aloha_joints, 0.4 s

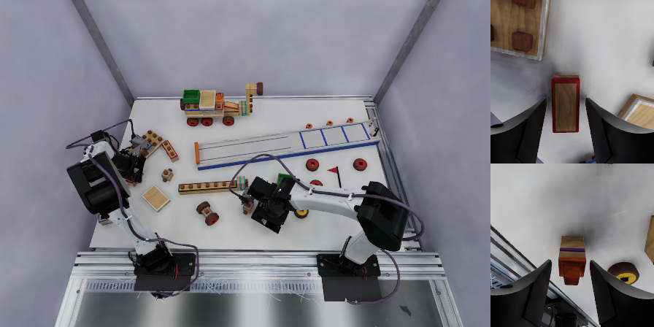R joints 60 91 57 -47 0 -3, 134 -71 46, 8 15 -99, 89 -45 0, 49. L joints 31 111 74 -42 16 53, 329 478 20, 31 -15 -94, -39 -92 2, 51. Camera -173 15 960, 51 2 -86, 1 -100 -2
[0.543, 1.935, 1.283, -0.738, 0.285, 0.919, 0.61, 1.049, 1.597, 0.992, -0.813, 0.000, -0.050, 0.59]

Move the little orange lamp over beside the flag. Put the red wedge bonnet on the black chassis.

[0.542, 1.932, 1.277, -0.726, 0.282, 0.919, 0.48, 1.049, 1.597, 0.992, -0.809, 0.000, -0.052, 0.49]
